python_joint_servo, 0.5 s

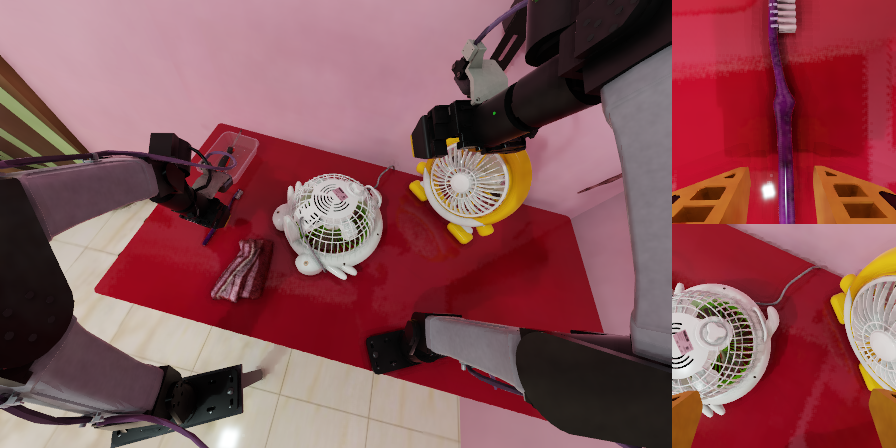R joints -13 78 98 -83 -7 -12, 280 -277 308, 48 1 -88, 0 -100 -1, 93. L joints -5 106 66 -34 7 25, 378 175 30, 25 -15 -96, -52 -86 0, 31. Camera 25 -7 568, 46 -19 -87, -20 -97 10
right.servo_j([-0.232, 1.357, 1.714, -1.442, -0.122, -0.201])
right.gripper.move(0.093)
left.servo_j([-0.095, 1.856, 1.152, -0.602, 0.126, 0.436])
left.gripper.move(0.031)

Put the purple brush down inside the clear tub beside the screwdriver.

left.servo_j([-0.110, 1.911, 1.158, -0.532, 0.127, 0.402])
